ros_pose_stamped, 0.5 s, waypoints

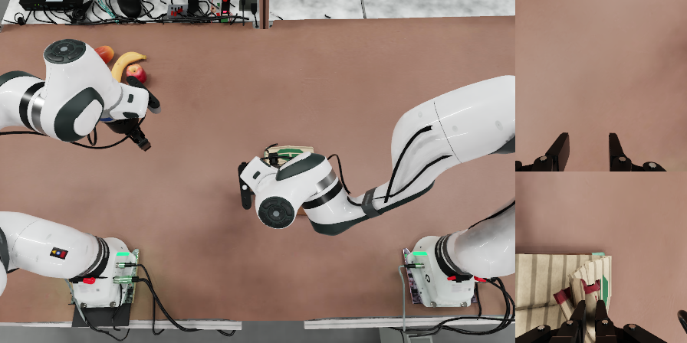R 245 -16 172, 59 -2 -81, 81 11 58, 12. L 295 361 259, 0 0 -100, -73 -68 0, 39. Camera -94 19 1036, 36 2 -93, 0 -100 -2
right_pose: {position: {x: 0.2448, y: -0.0163, z: 0.1720}, orientation: {x: 0.638, y: 0.705, z: 0.198, w: 0.236}}
right_gripper: {position: 0.0116}
left_pose: {position: {x: 0.2950, y: 0.3614, z: 0.2591}, orientation: {x: 0.916, y: -0.401, z: 0.000, w: 0.002}}
left_gripper: {position: 0.0393}

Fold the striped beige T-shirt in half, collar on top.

right_pose: {position: {x: 0.1982, y: -0.0170, z: 0.1104}, orientation: {x: 0.593, y: 0.704, z: 0.235, w: 0.313}}
right_gripper: {position: 0.0001}
left_pose: {position: {x: 0.2943, y: 0.3622, z: 0.2598}, orientation: {x: 0.918, y: -0.397, z: 0.001, w: 0.005}}
left_gripper: {position: 0.0398}
